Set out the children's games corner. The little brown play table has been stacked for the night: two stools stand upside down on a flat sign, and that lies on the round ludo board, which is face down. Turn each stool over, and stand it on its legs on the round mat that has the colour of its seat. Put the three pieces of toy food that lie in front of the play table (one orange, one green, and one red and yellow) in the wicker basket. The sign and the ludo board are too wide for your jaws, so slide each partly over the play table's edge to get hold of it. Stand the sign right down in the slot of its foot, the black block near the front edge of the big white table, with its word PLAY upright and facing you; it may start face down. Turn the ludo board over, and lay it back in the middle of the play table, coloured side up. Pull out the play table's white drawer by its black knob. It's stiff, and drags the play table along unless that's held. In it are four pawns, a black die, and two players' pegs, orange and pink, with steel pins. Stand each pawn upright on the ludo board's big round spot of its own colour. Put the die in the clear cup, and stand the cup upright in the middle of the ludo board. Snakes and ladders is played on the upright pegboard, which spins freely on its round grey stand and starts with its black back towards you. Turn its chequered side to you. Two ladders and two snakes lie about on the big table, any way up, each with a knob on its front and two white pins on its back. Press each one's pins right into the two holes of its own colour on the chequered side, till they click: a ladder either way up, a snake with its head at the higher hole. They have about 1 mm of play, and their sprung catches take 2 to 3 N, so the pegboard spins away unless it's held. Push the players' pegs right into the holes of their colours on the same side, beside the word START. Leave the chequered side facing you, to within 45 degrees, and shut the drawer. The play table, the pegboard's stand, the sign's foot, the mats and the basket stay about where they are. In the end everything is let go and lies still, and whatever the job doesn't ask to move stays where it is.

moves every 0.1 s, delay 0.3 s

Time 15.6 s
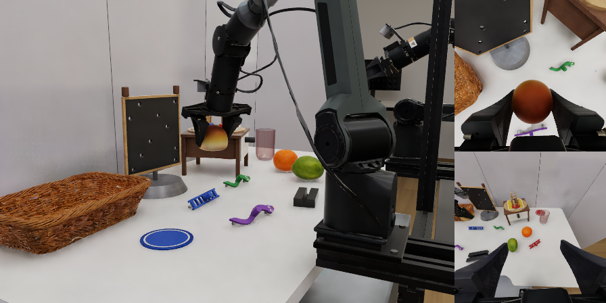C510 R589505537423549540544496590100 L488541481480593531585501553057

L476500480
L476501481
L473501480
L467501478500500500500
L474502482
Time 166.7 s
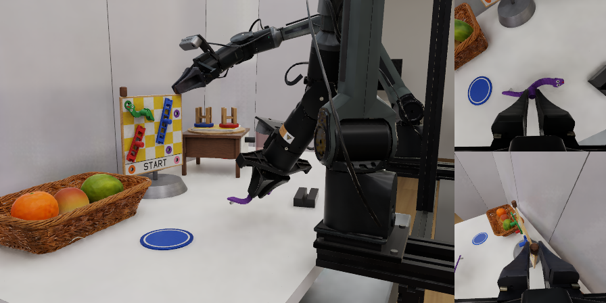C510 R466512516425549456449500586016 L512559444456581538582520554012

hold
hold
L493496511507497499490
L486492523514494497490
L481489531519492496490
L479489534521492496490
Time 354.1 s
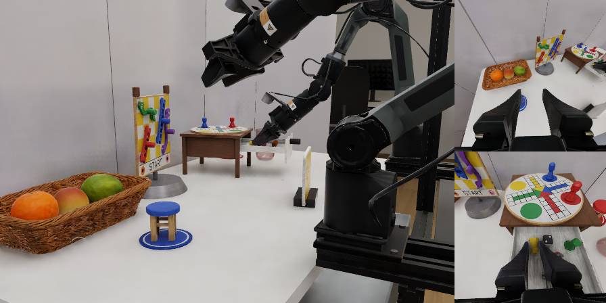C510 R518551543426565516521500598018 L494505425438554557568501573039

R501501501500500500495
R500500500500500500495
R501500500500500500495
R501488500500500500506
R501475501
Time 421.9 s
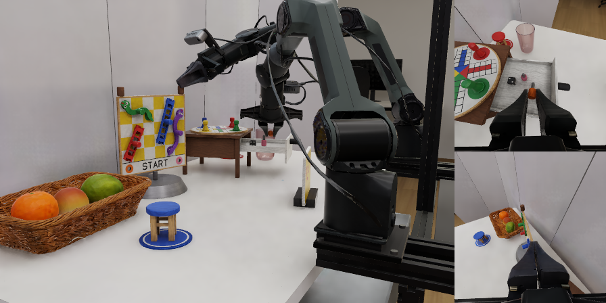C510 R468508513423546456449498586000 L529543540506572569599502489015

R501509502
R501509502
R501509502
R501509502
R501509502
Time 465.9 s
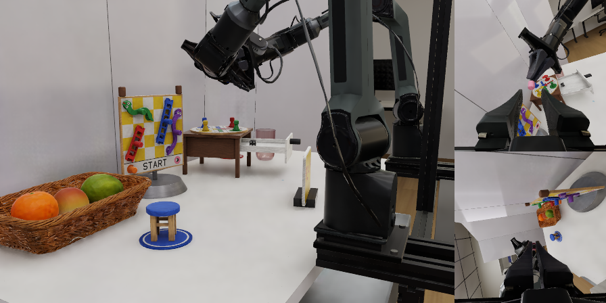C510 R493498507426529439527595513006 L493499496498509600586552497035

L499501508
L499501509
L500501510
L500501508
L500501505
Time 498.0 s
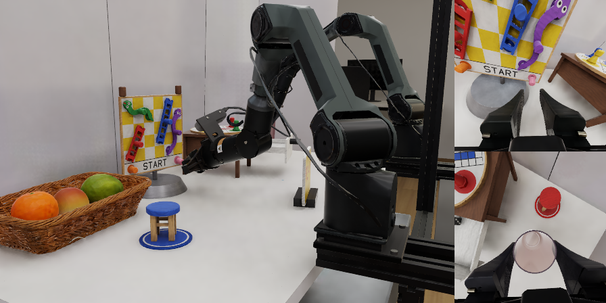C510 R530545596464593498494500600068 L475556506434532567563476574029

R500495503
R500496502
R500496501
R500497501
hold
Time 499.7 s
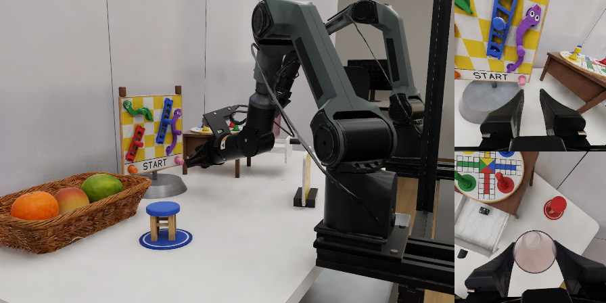C510 R534534585462592499481493598068 L480553508441529575574481565029

R500488466503488504500 L510489504499511508540
R500486461504486505500 L512488504499513509540
R498485458505484506500 L514486505499515511537
R496486457505484506500 L514485505499516511524
R495488461505485505500 L513487504499514510509
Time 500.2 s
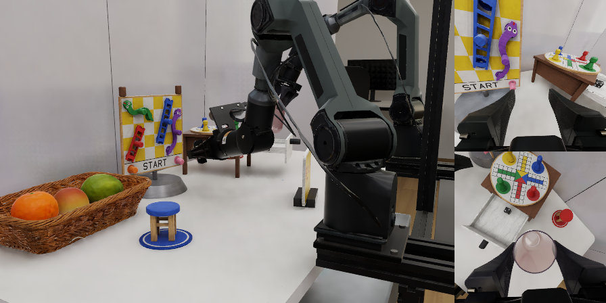C510 R535527572457590498465486593068 L485549509451524584584488553069

R492491461505485506500 L514487504499514511500
R490492459505484506500 L516486505499515511500
R491495466505486505500 L513488504499514510500
R488496465505485505500 L514487504499515510500
R486498463506484506500 L516487504499516511500
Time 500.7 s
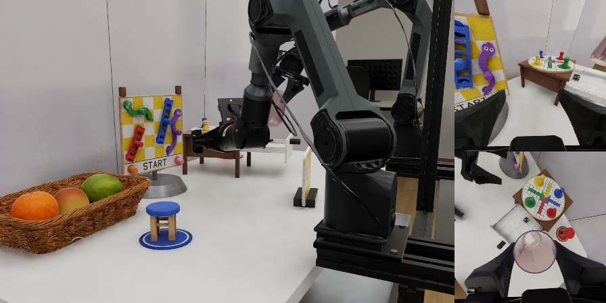C510 R534521556452587495448475581068 L491543512466519592594499535099

R487500468505486505500 L513489503499513510500
R485502468506485505500 L514488504499514511500
R482503466506484506500 L514486505499515511500
R484503472506486505500 L510487505499512510500
R482506471506485505500 L512487505498513510500
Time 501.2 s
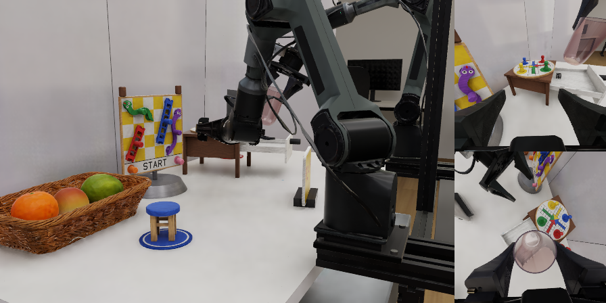C510 R529518542447584491434466567068 L498538513483517597598512515099

R479509468506484504500 L513487506498514510500
R481510472506486503500 L510490504498512509500
R487508483503492502500 L512488505498514510500
R492505494502497501500 L514487505498516511500
R495504499 L514485506498517512500
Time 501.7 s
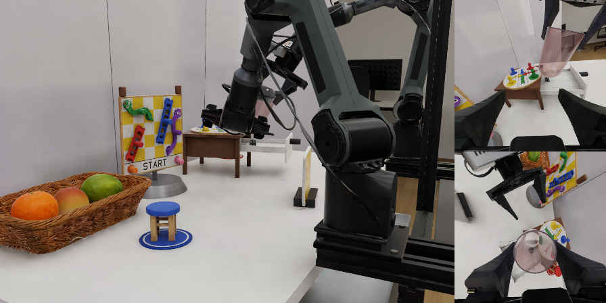C510 R522518529443581486424455548068 L504532516501516599597525495099

R496505500 L513487505498515511500
R496505500 L511490504498512509500
R496505500 L504494502498507506500
R497504500 L502496501498506505500
R498502500 L500496502499505505500
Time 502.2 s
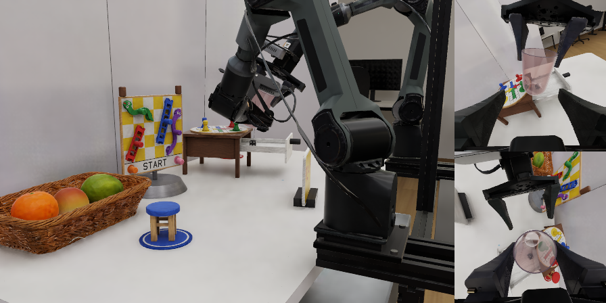C510 R520519526443580485423454544068 L512526518521517596589538473099

L500495502499505505500
L500495502499505505500
L501495502499505505500
L501494502499505505500
L499496502499503504500
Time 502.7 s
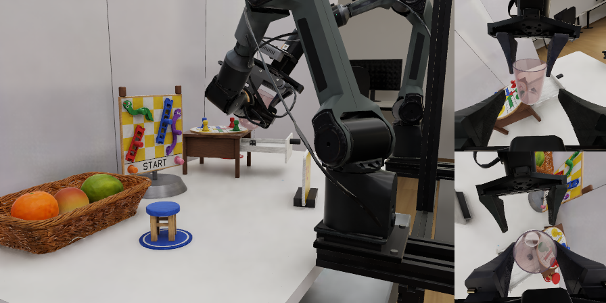C510 R520520526443581485423454543068 L515524519530520593583543464099

L496497501
L495499501
L494500501
L494500501
L494500501
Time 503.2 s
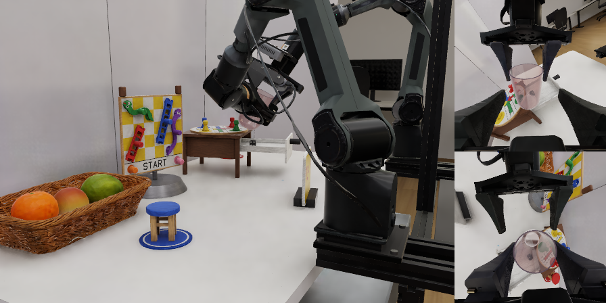C510 R520520526443581485423453543068 L517522519536521591578546458099

L494500501
L495500500
L497501500
hold
hold
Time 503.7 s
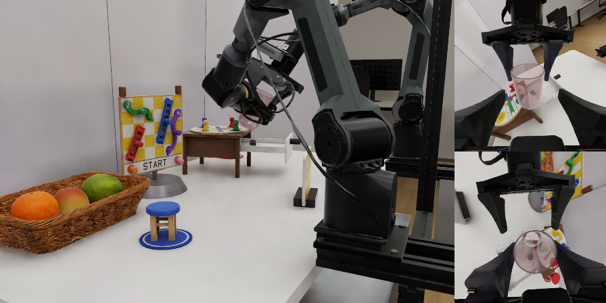C510 R519520526443581485423453543068 L517522519535522591578547459099

hold
L502501509500501499500
L503502516
L504504518
L507510517498501498500
L510511515497502498500
L509510513498502498500
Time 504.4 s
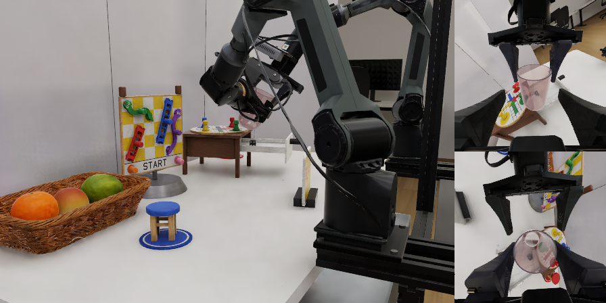C510 R519520526443581485423453543068 L515520522534521592578548460099

L508509511
L507508507
L507508507
L508508507
L509509509
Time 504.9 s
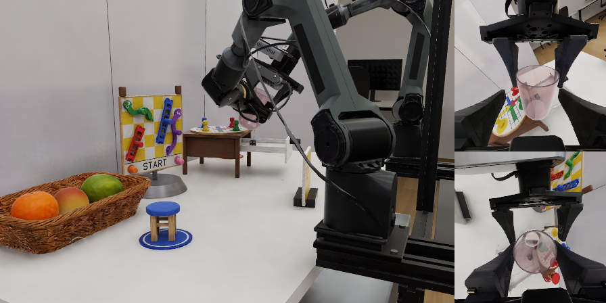C510 R519520526443581485423453543068 L516522527535521591578547459099

L508508507
L506507505
L505506503
L505506502
L505507502
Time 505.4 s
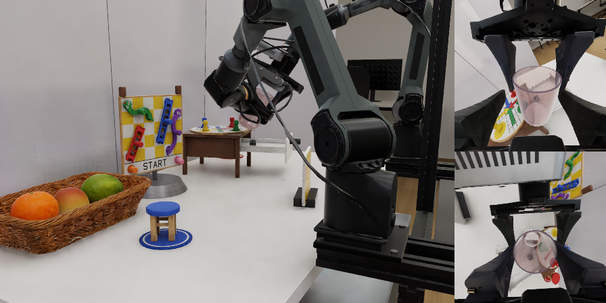C510 R519520526443581485423453543068 L517523529536522591578547458099

L505507502499500499495
L504505502499500499495
L502502501499500499492
L500501500500500500492
L500500500500500500492
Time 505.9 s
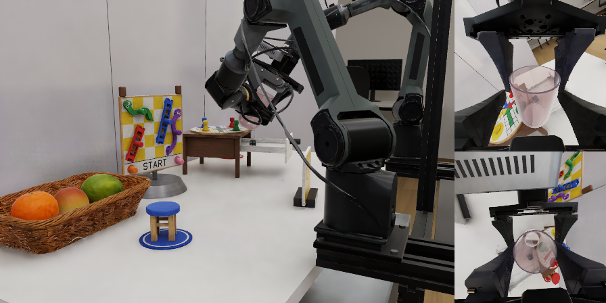C510 R519520526443581485423453543068 L518524530536522591578546458096

L500500500500500500492
L500500500500500500492
L499500500500500500492
L500500500500500500492
L500500500500500500492
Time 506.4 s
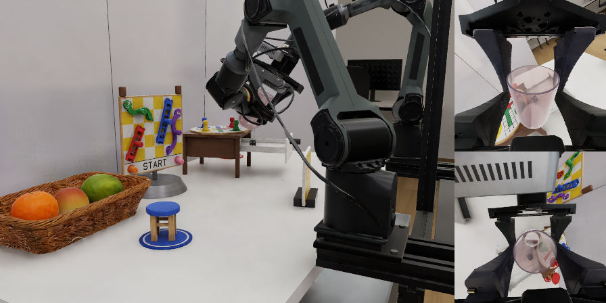C510 R519520526443581485423453543068 L519524530536523591578546457081

L500500500500500500492
L500500500500500500492
L499500500500500500492
L499500500500500500492
L499500500500500500495
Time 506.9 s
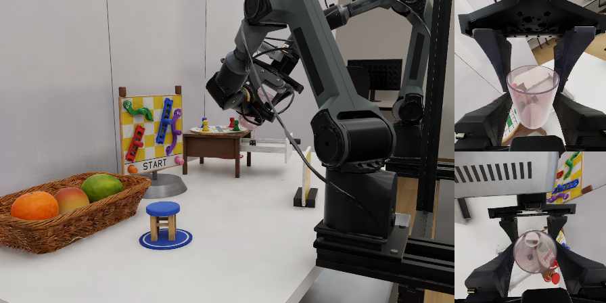C510 R519520526443581485423453543068 L519524530536523590578546457067

L499500500500500500495
L500499500500500500506
hold
hold
hold
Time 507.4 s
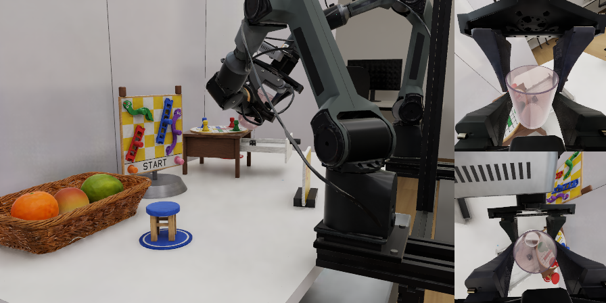C510 R519520527443581485423453543068 L519524530536523590578546457066

R501501499500500500520
R500501499500500500520
R500501499500500500511
R501501500
hold
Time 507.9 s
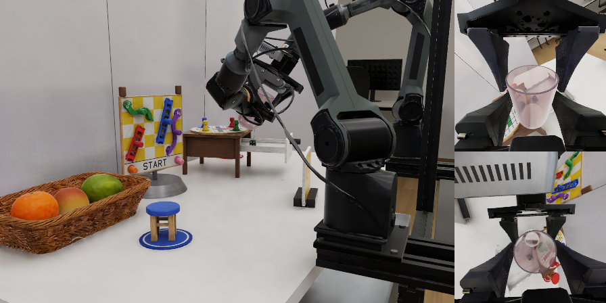C510 R519520526443581485423453543081 L519525530536523590578545457066

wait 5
R507489502
R514479504
R520471505 L492493501504495506500
R523467506 L484486502507490512500
R517477520498505498500 L480482502509487516500
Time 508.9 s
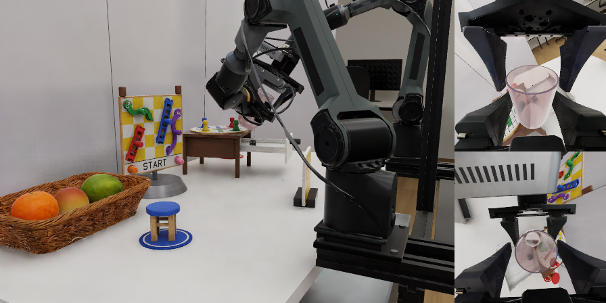C510 R520519526443581485423453543087 L519525530536523591578545458066

R512488533496511497500 L480478502509486517500
R507496531496511497500 L486483501507489512500
R504501529494514497500 L486483501507489513500
R502504529492518496500 L483481501508487514500
R500509529490522495495 L481478502509485517500
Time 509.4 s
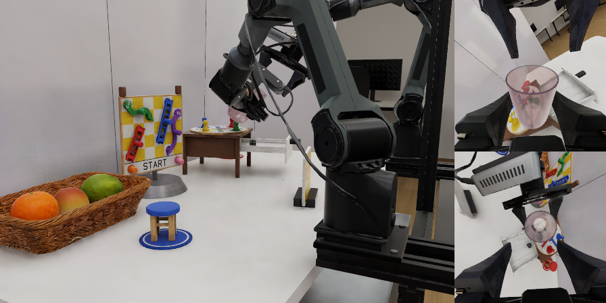C510 R526511532443581487424454546087 L512521531522520595575560470066

R499513528489523495495 L479475501510485518500
R499515525490524495492 L479475501510484518500
R497515525491524495492 L478475500510484518500
R496516523492524495492 L479476500510484519500
R496517521492524495492 L479474500511485519500
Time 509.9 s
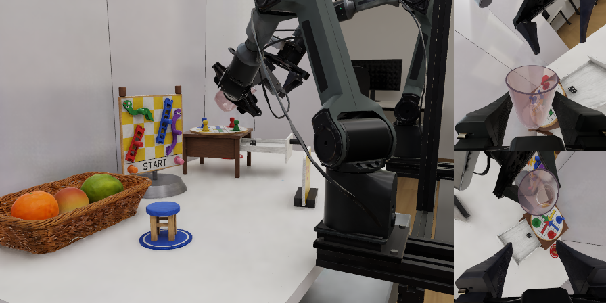C510 R528514545445583493438465570081 L504513533499510599561579492066

R495518518492525495492 L487480500508490513500
R495518517492525496492 L495488500505495507500
R494519514492525496492 L500495500503499502500
R494519512492524496492 L502497501
R493521507492524495492 L503497501
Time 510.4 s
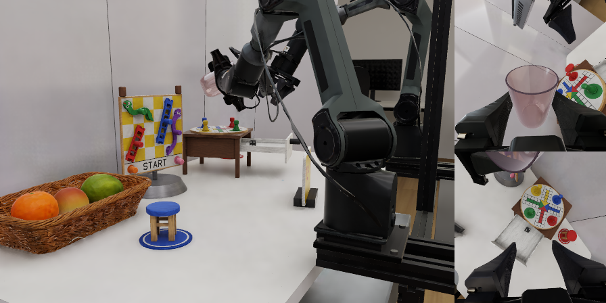C510 R527522552451587500462478590066 L495505533479497598541591511066

R492522504492524496492 L503498501
R491523499492524496492 L503498501
R490522496493522497492 L502498501
R492516495495516497492 L500499500
R494512494496511498492
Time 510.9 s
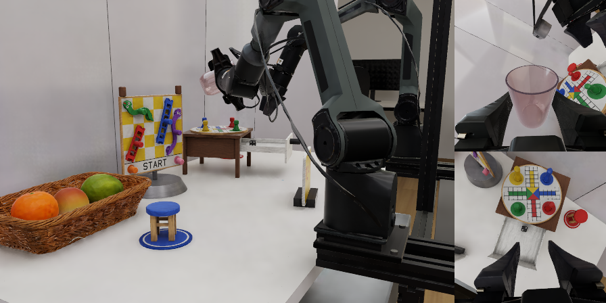C510 R526531555458591505490490599053 L495505533479496598540591513066

R494510493497508499495
R494509493498507499500
R495508493499506499500
R496508494499506499500
R497507495499505499500
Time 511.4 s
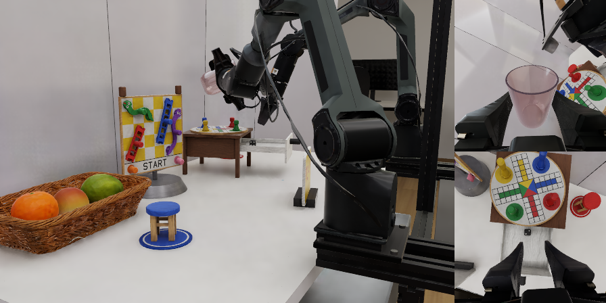C510 R523538553463593506511498599040 L496504533480495598540591513066

R498508495499505499500
R498508495499504499500
R499507496499503499500
R499504498
R500503499
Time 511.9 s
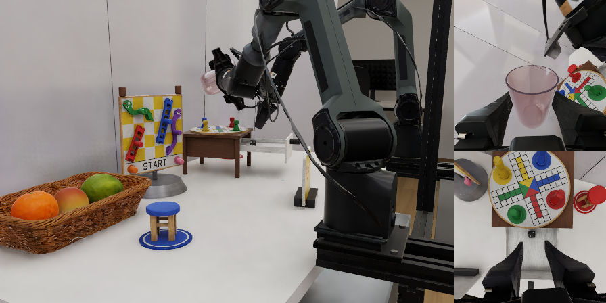C510 R522540550465593507520500598040 L496504533480495598540591513066

R500502500
hold
hold
hold
hold
hold
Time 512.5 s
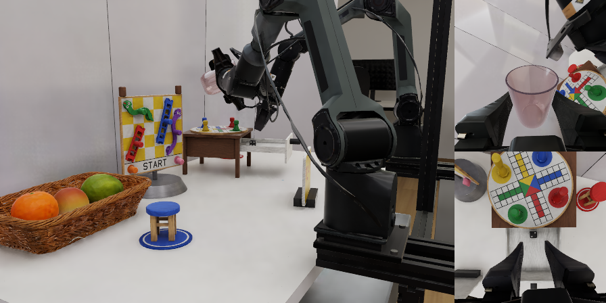C510 R522542549465594507521501598040 L496504533480495598540591513066

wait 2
R495510501
R491520502
R490524503
R490523503
R492519503
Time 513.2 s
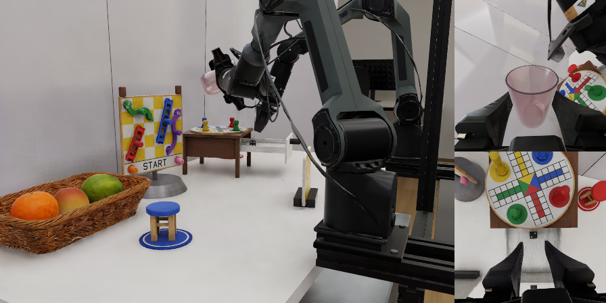C510 R521544549466594507522500598040 L496504533480495598540591513066

R493516502
R496509502
R498503502
hold
hold
